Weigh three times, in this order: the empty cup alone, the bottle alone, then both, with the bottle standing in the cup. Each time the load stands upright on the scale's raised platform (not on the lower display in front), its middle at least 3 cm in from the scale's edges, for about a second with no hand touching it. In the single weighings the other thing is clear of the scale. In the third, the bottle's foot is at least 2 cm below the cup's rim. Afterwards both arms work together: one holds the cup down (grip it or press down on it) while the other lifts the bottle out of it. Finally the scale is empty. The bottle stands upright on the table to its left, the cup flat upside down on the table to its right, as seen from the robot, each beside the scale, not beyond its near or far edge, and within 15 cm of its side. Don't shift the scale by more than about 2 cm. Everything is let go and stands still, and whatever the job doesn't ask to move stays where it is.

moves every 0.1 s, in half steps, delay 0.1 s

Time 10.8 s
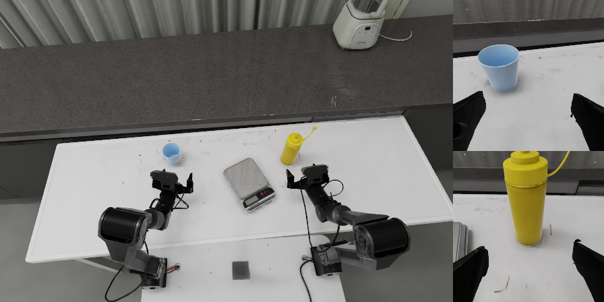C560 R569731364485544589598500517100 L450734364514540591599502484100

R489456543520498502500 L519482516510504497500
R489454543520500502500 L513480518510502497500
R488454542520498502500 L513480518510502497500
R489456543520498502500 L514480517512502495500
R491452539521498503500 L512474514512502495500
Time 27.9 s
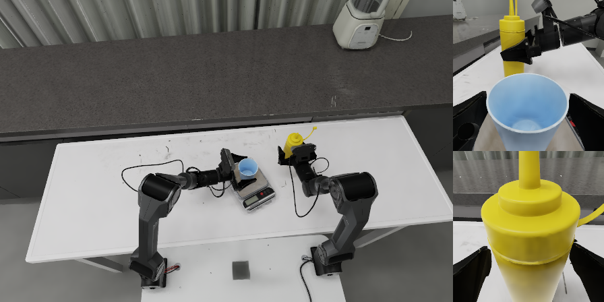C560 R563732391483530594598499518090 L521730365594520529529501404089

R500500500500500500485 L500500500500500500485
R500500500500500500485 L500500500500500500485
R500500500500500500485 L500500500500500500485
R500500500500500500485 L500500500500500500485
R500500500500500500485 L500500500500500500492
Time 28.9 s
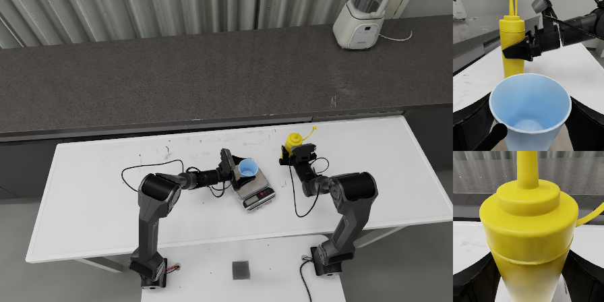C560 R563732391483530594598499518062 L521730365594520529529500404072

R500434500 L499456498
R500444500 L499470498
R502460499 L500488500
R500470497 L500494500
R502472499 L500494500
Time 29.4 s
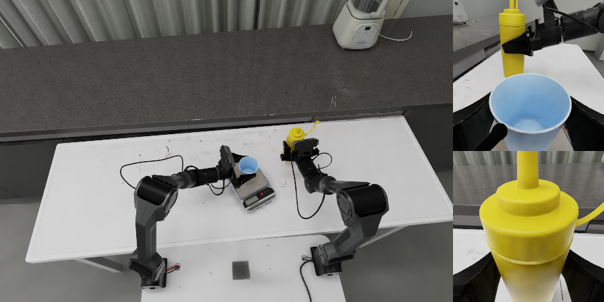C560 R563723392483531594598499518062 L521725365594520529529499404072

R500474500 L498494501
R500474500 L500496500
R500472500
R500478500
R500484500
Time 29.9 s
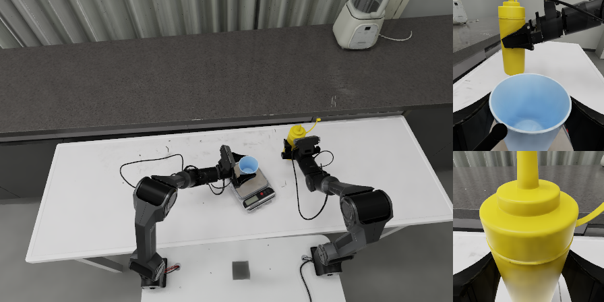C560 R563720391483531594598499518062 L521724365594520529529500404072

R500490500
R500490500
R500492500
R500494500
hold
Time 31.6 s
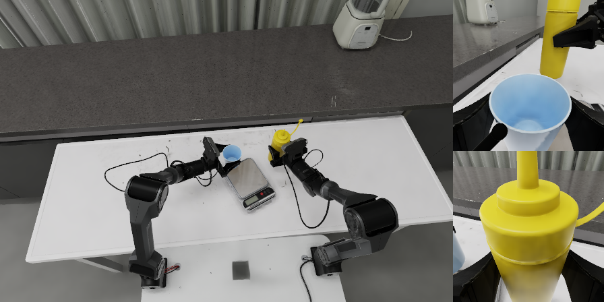C560 R546715384460529587591499542061 L506724378588521544544501410072

R426506456497470500490 L431502540500482500490
R422504454498468501490 L427502538499480498490
R427504457498470501490 L433502536499482498490
R426502456498468501490 L429502534499482498490
R425498458500470503490 L429502531499482498490
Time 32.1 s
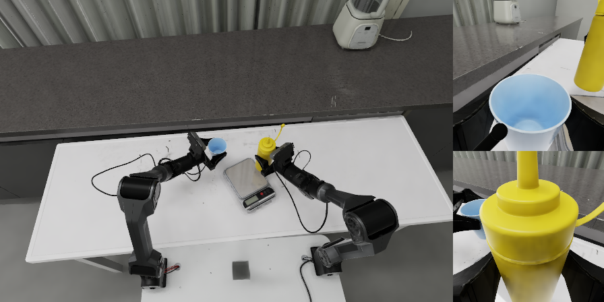C560 R530716374441531574578499562061 L490724387580521556557502418072

R429498463500472503490 L434502527499482498490
R450500475500480503490 L453502519499488498490
R463516481498486504490 L475502508499494498490
R473530486497490503490 L491502502
R475536489497492503490
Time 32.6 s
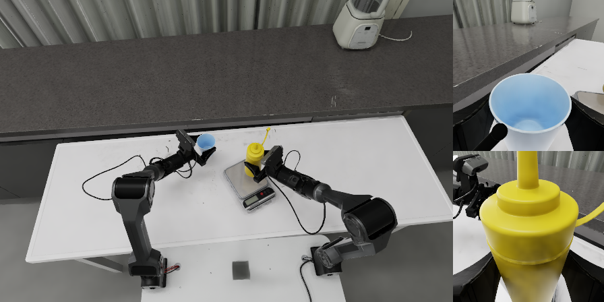C560 R520715369429530564567498574061 L480724392575521563564502423072

R481536490496494501490
R485534492
R488532492496498501490
R491532492
R491532492496498501490
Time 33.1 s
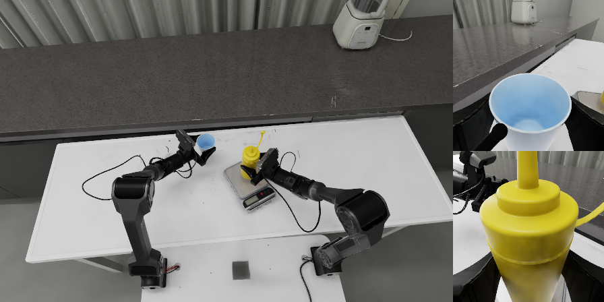C560 R516719368426529561563497577061 L480724392575521563564502423072

R492530491
R494524492
R498520494
R499518496
R500516494
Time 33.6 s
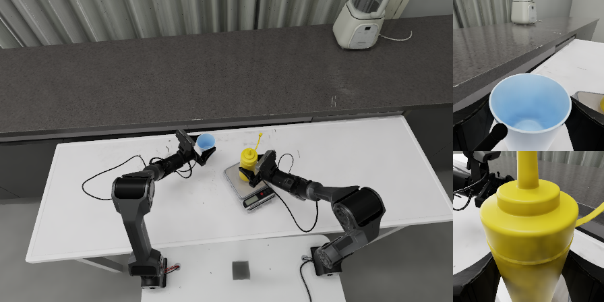C560 R515721367425529560562497579061 L480723392575521563564502423072

R502516496
R502516496
R500514497
R499508498
hold
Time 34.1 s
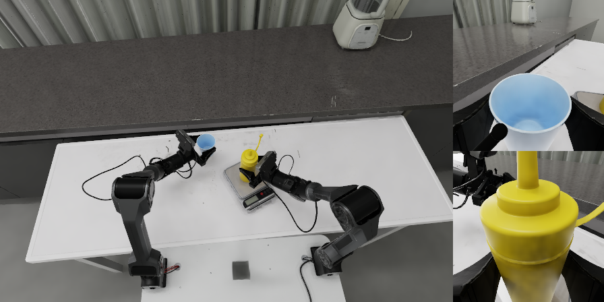C560 R516722367426530560563499578061 L480724392575521563564502423072

hold
hold
R502502499500498500538
R502502499500498500538
R499502498500498500527
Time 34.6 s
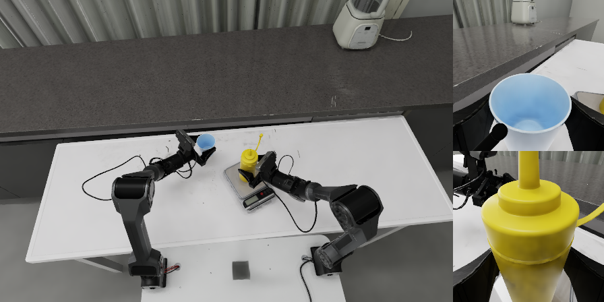C560 R515722366426530560563499578081 L480724392575521563564502423072

R499502498500498500508
hold
hold
hold
R503500500500490500500
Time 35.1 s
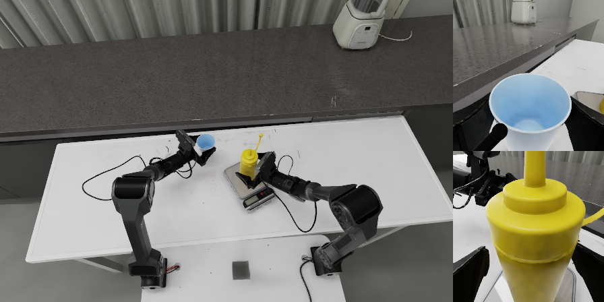C560 R515722366425529559562499579098 L480724392575521563564501423072

R503500500501478502500
R502500499503468503500
R497494500504462505500
R497492500504462505500
R499494498504462505500
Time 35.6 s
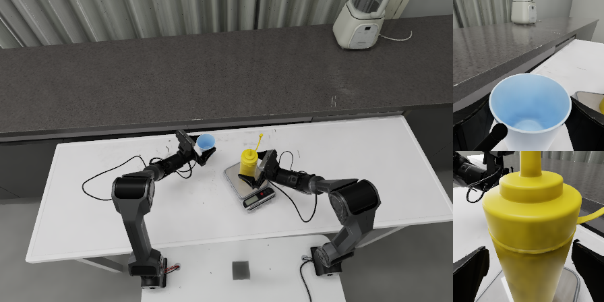C560 R515723365415528545547500588098 L480724392575521563564501423072

R500496500503476503500
R501496502501490502500
R502494506
R505494512
R505494512
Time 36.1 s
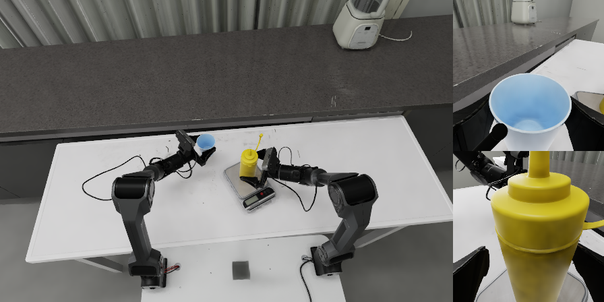C560 R514723364409526532533500594098 L480724392575521563564501423072

R503494513
R503494510
R502496509
R504498507
R502498506
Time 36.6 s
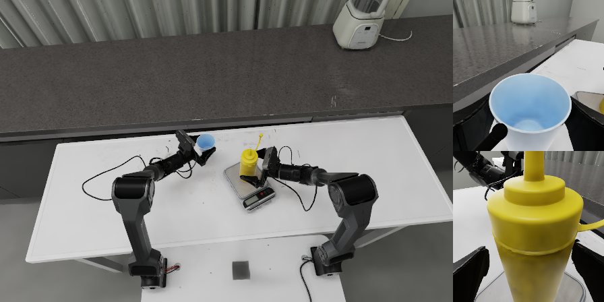C560 R515723365409526533534500594098 L480724392575521563564501423072

R501500504
hold
hold
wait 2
R500502500500500500492
R500502500500500500492
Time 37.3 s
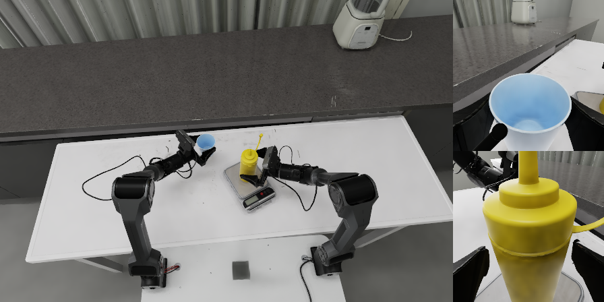C560 R515722365409525534535500594097 L480724392575521563564501423072

R500502500500500500485
R500500500500500500485
R500502500500498500485
R500502500500498500485
R502500499500500500485
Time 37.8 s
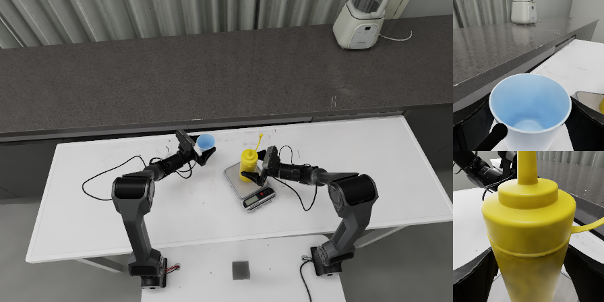C560 R515722366409525534535500594072 L480724392575521563564501423072

R500500497500498500485
R499500496500498500485
R500500497500500500485
R500500497500500500492
R500500497500500500492
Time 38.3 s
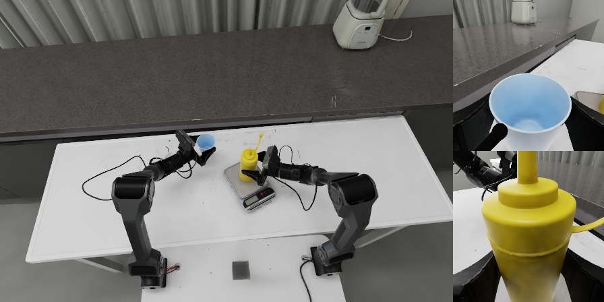C560 R515722366409525534535500594062 L480724392575521563564501423072

R500460497500500500492
R500422497
R500388497
R501374502
R503374503
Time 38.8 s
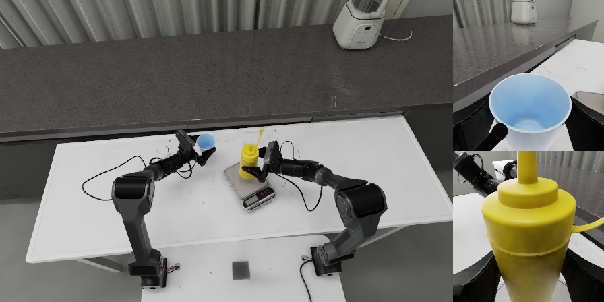C560 R515714365409525533534500594062 L480724392575521563564501423072

R505378506
R505418509497506500490
R506456513497508500490
R506484516497510500490
R507490518500510500490
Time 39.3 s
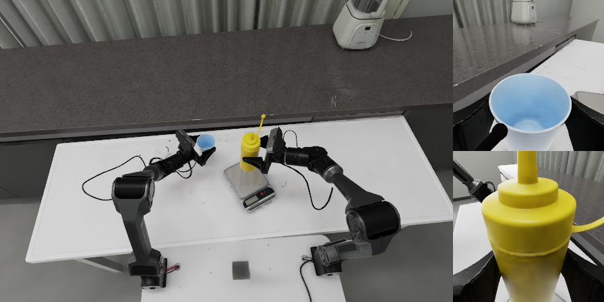C560 R514695363408526529530500595062 L480724392575521563564501423072

R507488520501512502490
R507486520503512503490
R506488519503510503490
R503490513501508502490
R502494509
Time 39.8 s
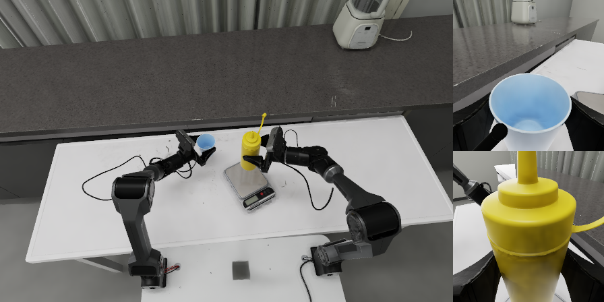C560 R515694365409526532534500594062 L480724392575521563564501423072

R501498504
hold
hold
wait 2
R499500493 L525500484500506500490
R499500490 L551502467500514500490
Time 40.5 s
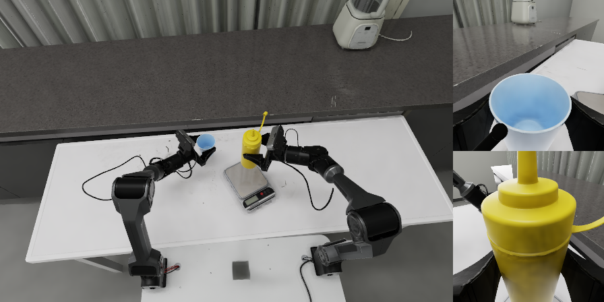C560 R515693366410526534535500593062 L480724392575521563564501423072

R500500487 L567500459500518500490
R500504487 L579496451501522502490
R499508490 L581494450503524500490
R499508493 L578490452503522500490
R498508494 L578490450504524502490
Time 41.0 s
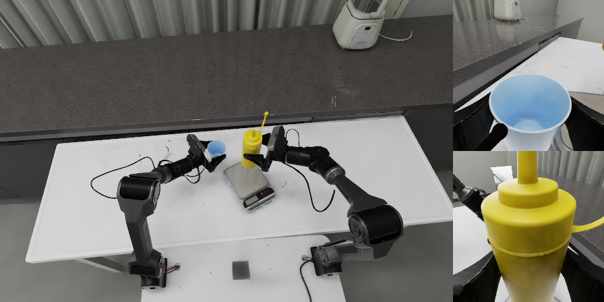C560 R515692365410525535536499593062 L492726384581522554555499417072

R498508494 L581490447504524502490
R499508496 L579492448503522500490
R500504497 L580492446503524500490
L575494449504522502490
L567494456503520500490
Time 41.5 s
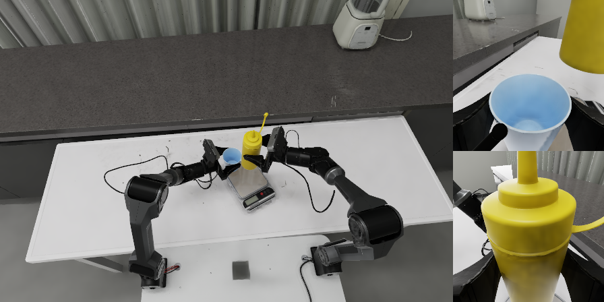C560 R515693365410526535536500593062 L506725376588522542544498410072

L554494468504516502490
R500510500 L540502479504512502490
R500518500 L532512486504508502490
R500522500501498502490 L528520487503508500490
R498522501 L525516489504506502490
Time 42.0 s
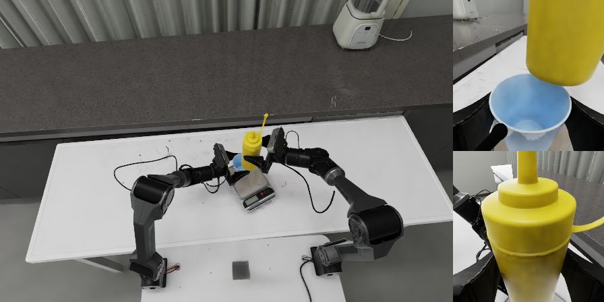C560 R516694364410526535536500593062 L516727369592522533535498406072

R497522503 L522510489506506500490
R496520501 L521504490506506500490
R496518498 L521504490504506499490
R496518498 L521502490504508499490
R496518498 L521504490504508499490
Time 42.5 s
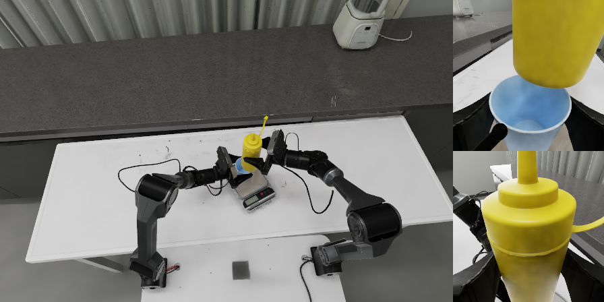C560 R516697365410525535536499593062 L518730367592522532533498406072

R496514498 L516506491504506502490
R495510497 L512504492504504502490
R495506497 L510504494
R495506497 L509504495
R495506497 L508504494
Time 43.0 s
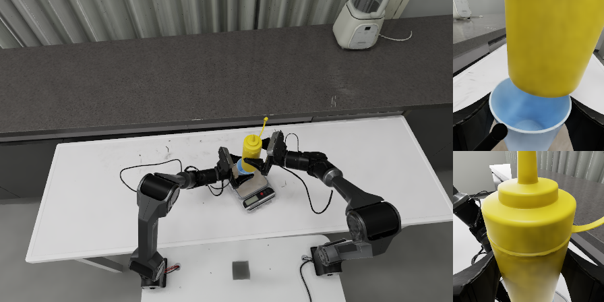C560 R516698365410526536537499593062 L520730367593521531532499405072

R495506497 L508504494
R495504497 L508504494
R496500495 L505504496
R497498497 L502504499
hold
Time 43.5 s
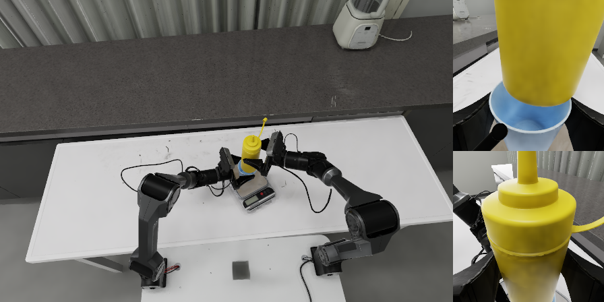C560 R515699364410525534535500594062 L521730366593521530531500405072

hold
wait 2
R500510503
R498520504
R498530504
R498534501
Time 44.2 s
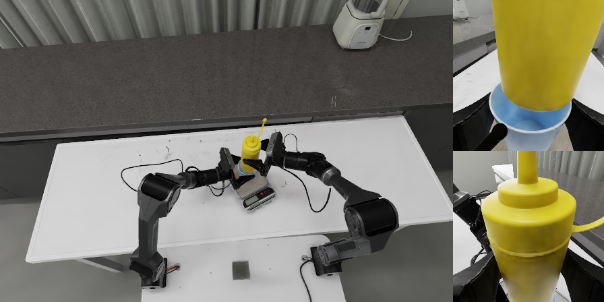C560 R515700365409525534535500594061 L521730366593521530530500405072

R500528500
R500526500
R500524500
R498522501
R498520501
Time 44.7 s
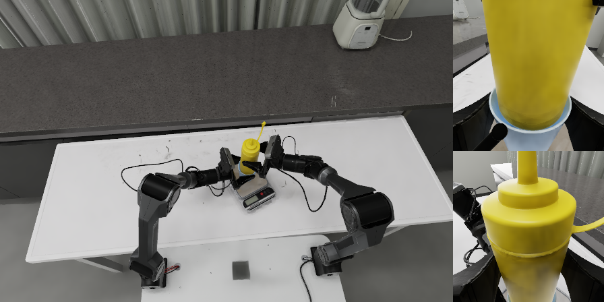C560 R515706366409525534535500593061 L521730366593521530530501405072

R500518500
R500516500
R500510500
R502510499
R502510499
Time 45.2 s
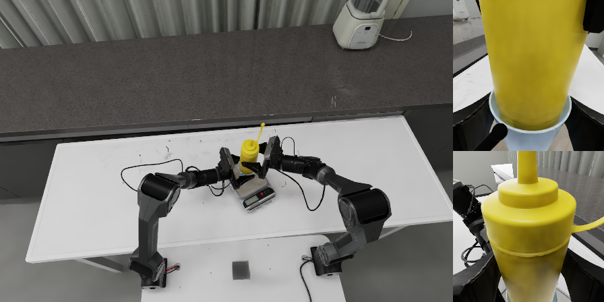C560 R514707366409524534535500594061 L520730366593521530530501405072

R502510499
R502510499
R502510499
R502508499
R502508499
R503508500
R502508499
R502506499
R503506500
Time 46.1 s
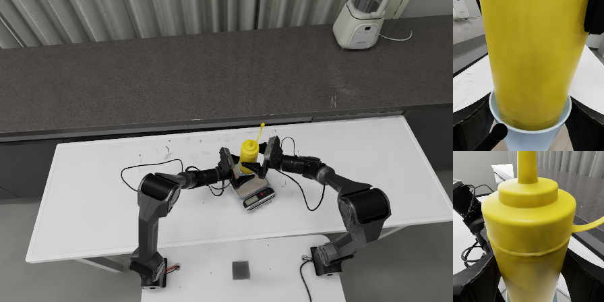C560 R514708366409524534535499594061 L520730366593521530531500405072

R503506500
R503506500
R503506500
R503506500
R503504500
R503504500
R503504500
R503504500
R503504500
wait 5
R500502500499500498538 L502500499500500500528
R500502500499500498538 L502500499500500500528
R497496500500500500527 L500496500500500500519
R493474501505498506508 L500486503
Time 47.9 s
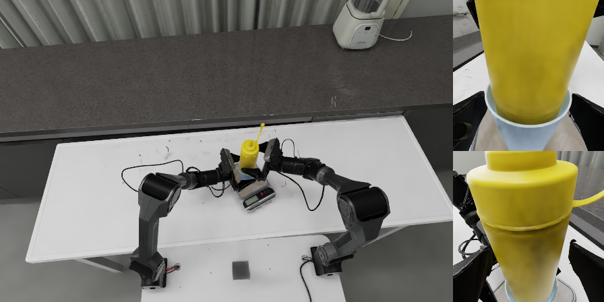C560 R516712366410529534535501594094 L520732366593523530531500405098

R490470501506498508500 L501484504
R492472499506498508500 L501484504
R493474501505498506500 L501486504
R492476499505496506500 L472478495501500502500
R493482498504498505500 L444470487500500506500
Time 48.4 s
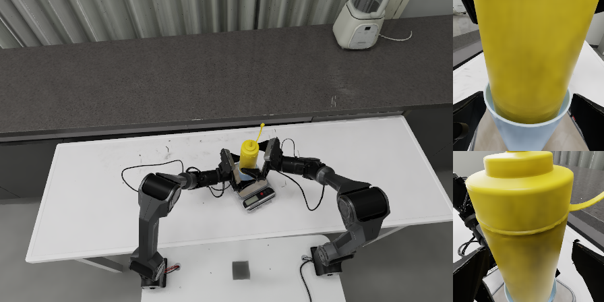C560 R515711366410527534535501593098 L520732365593524529530500405099

R496490495 L432474482499500508500
R499526498501502502500 L434474480496498511500
R500560500500506500500 L437472478495498512500
R500586500499508498500 L438470479493496514500
R501604502497510497500 L454462486492492512500
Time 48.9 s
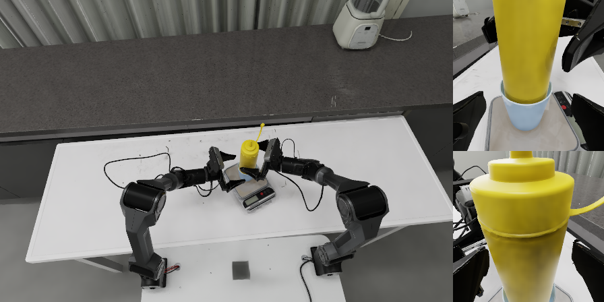C560 R515710367410524535536499593098 L510724362592527529529502404099

R502604499499510498500 L474454494492488512500
R500600497499508498500 L486450499491484511500
R499566493 L515456511492484506500
R498534491 L539466525493486504500
R495512488 L546476532496488501500
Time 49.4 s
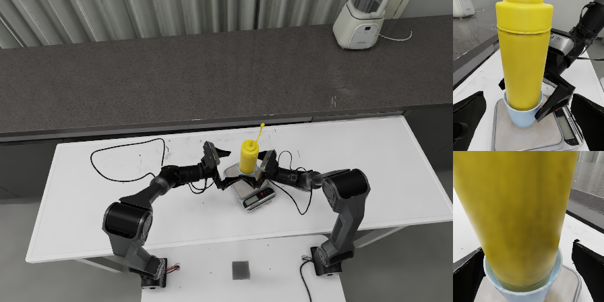C560 R515729368413526543544499590098 L506710359589532532533501406099

R496508485 L543490535496488501500
R494508484498494501500 L535502536497488500500
R494508484498494501500 L531512537497488500500
R496508485 L524518537494488500500
R498506488 L520516536496488501500
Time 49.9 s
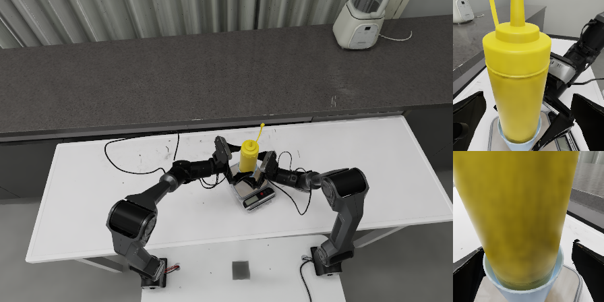C560 R515730368413525543544499590098 L515706361590531532533501406099

R499504493 L516514534498490501500
R498502494 L513514531498490501500
L513514531498490501500
L515514530498490501500
L510514528498490501500
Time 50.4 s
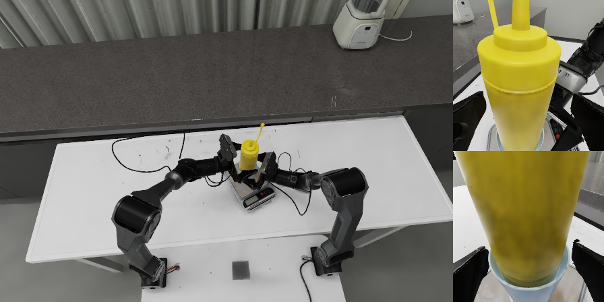C560 R515730366412525541543500590098 L520706363590530532534500406099

L504514526498490501500
L499512524497490503500
L498512523498490504500
L497512521498490504500
L498512520498490504500
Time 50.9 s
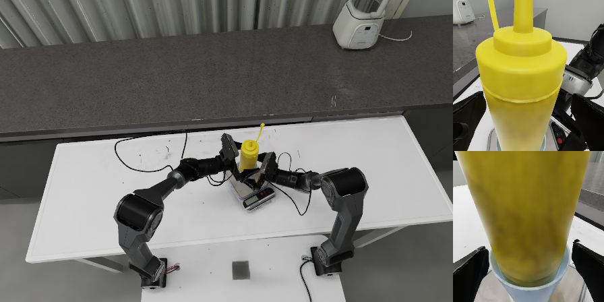C560 R515731366412525541542500591098 L521706364590530533534500406099

L499510517498492501500
L499506511
L500502506
hold
hold
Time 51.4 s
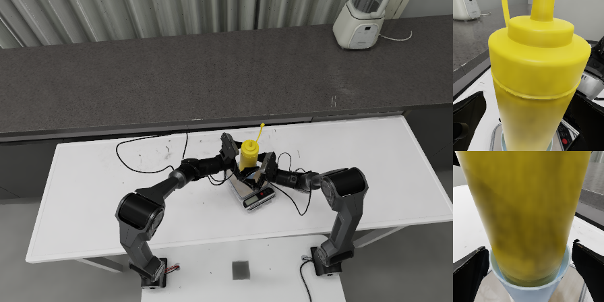C560 R515731366412525541542500591098 L520708367588531537539500408099

hold
hold
R501500502500500500492 L499498498500502500492
R501500502500500500492 L499500498500500500492
R501500502500500500485 L500500500500500500485
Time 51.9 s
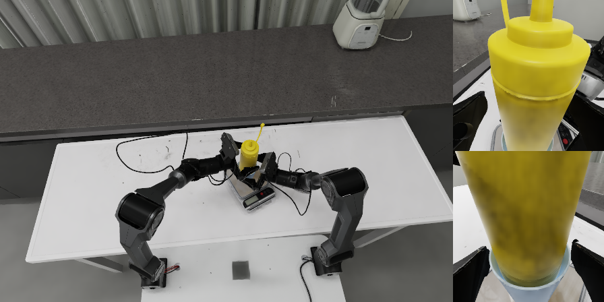C560 R515731366412525541542500591094 L520708367588531537539500408094

R501500502500500500485 L499500498500500500485
R501500502500500500485 L499500498500500500485
R501500502500500500485 L499500498500500500485
R501500502500500500485 L499500498500500500485
R501498502500502500485 L499500498500500500485
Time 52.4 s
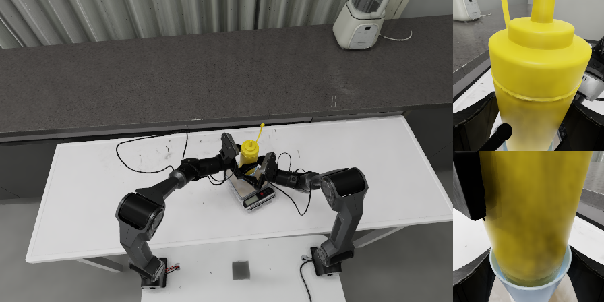C560 R515731366412525541542500591072 L521708367588531537538500408066

R501500502500502500492 L500500500500500500485
R501500502500500500492 L498500501500500500485
R501500502500500500492 L498500501500500500492
L498500501500500500492
L499482498500500500492
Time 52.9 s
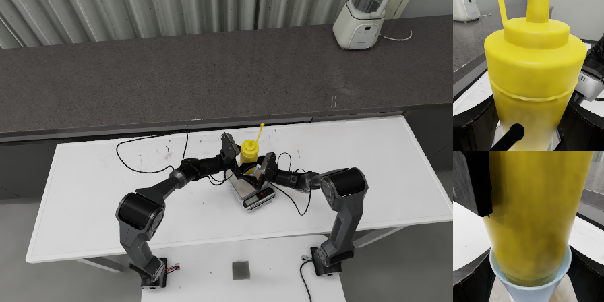C560 R515731366412525541542500591072 L521708367588531536538500408062

R501502502 L499466498
L499456498
R503504503 L500458500
R503504503 L500460500
L500466503
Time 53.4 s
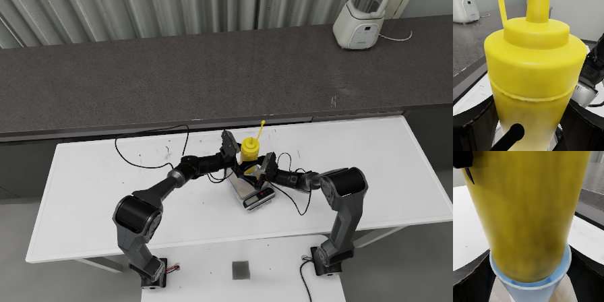C560 R515731366412525540542500591072 L521704366588531536538500407062

L498468504
L497468505
L497470505
L497470505
L495470507
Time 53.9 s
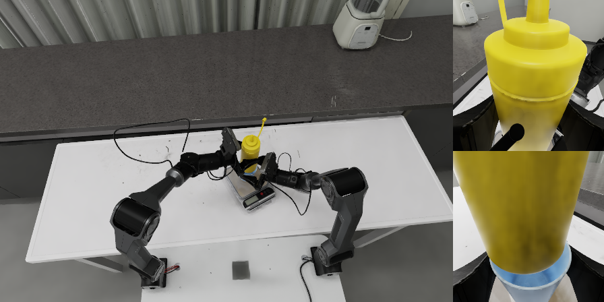C560 R515731366412525540542500591072 L521699366589531534536500407062

L496476508
L495482510
L495488510
L495488510
L495488510
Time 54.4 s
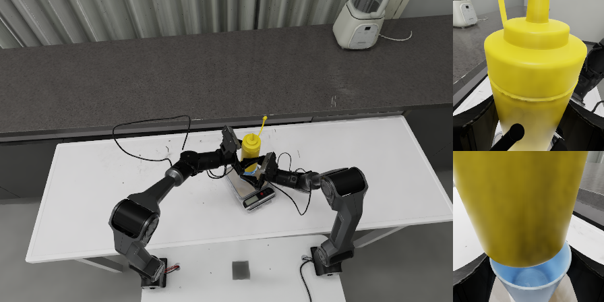C560 R515731366412525540542500591072 L521698365589531534536499407062

L495488510
L495490510
L496496508
L497498505
hold
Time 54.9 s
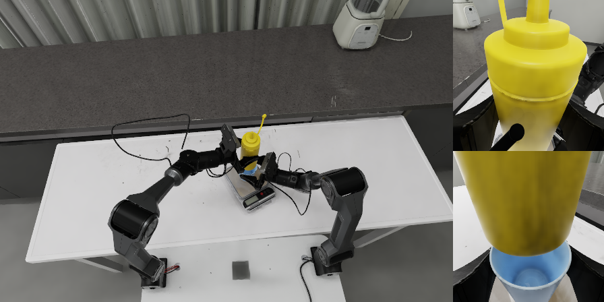C560 R515731366412525540542500591072 L521696366588531536537500407062

hold
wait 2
L474502494498486501490
L447502487498472501490
L428506483497460500490
L423510484497456500490
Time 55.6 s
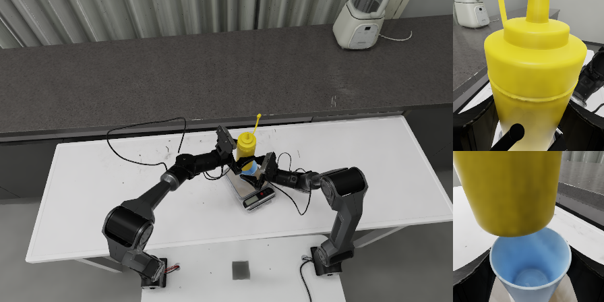C560 R515731366412525540542500591072 L515695365584531544546501411062

L420520484496456501490
L424528481496460501490
L432542479497466503490
L442550478498474504490
L455564481498482504490
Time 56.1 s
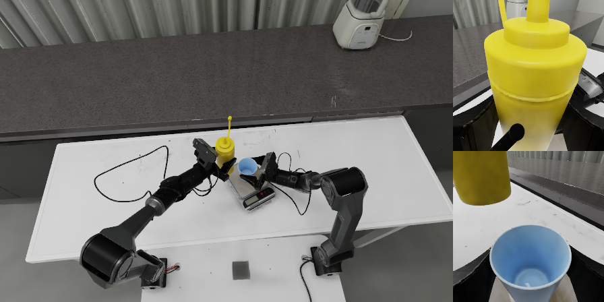C560 R515731366412525540542500591072 L497697363566531568572499431062

L465570483500486503490
L474578485501488502490
L481578487506490500490
L496552493508498501490
L498556494508498501490
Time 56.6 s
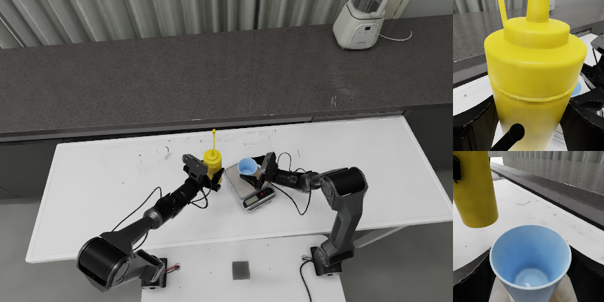C560 R515731366412525540542500591072 L487712359553536576582498443062

L500558494510496499490
L498564494510496499490
L500544494511498501490
L507534496511502501490
L513530497511506501490
